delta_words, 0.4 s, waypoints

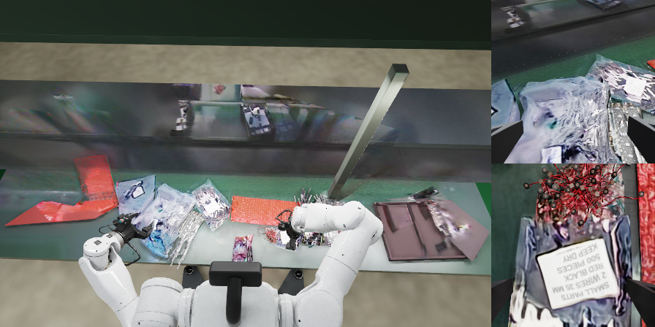R 200 1347 451, -17 99 2, 15 0 99, 89. L -433 1146 464, 32 58 75, 91 2 -41, 90. Camera 1387, -1 84 54, 100 1 0

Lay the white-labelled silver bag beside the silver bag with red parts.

R left 3 down 23 away 1 tipaway 0 open 1
